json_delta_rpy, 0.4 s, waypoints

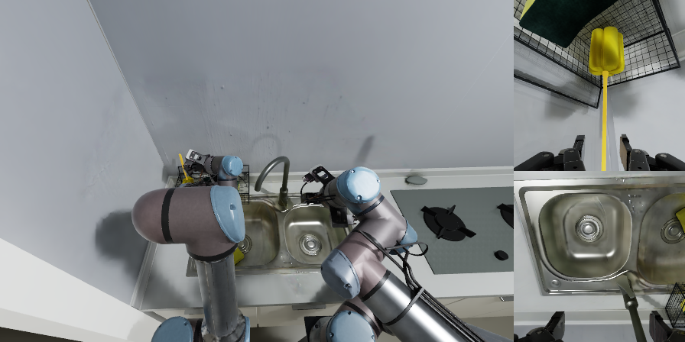R 366 -214 319, 47 -1 -88, 3 100 0, 88. L 655 308 212, 50 74 -46, -80 60 9, 40. Camera -62 7 957, 67 -1 -75, -2 -100 -1

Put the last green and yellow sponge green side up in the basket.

{"right": {"position": {"x": -23.0, "y": 108.6, "z": -149.3}, "rotation": {"roll": 1.8, "pitch": 2.0, "yaw": 1.4}}, "left": {"position": {"x": 15.2, "y": 4.6, "z": 51.7}, "rotation": {"roll": -17.6, "pitch": 4.5, "yaw": -3.8}, "grip": 0.91}}
